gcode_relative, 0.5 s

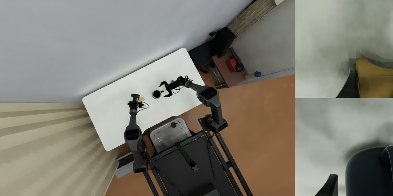R 411 -116 58, 1 65 -76, -100 2 0, 99. L 414 165 21, 0 1 -100, -53 -85 -1, 58. Camera 368 68 1048, 5 -3 -100, -46 -89 0

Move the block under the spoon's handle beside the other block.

T1 G91 G1 X0.0 Y0.0 Z0.0 A0.0 B0.0 C0.0 S99.8
T2 G91 G1 X-20.8 Y-22.2 Z25.6 A-0.7 B-0.1 C10.6 S16.8
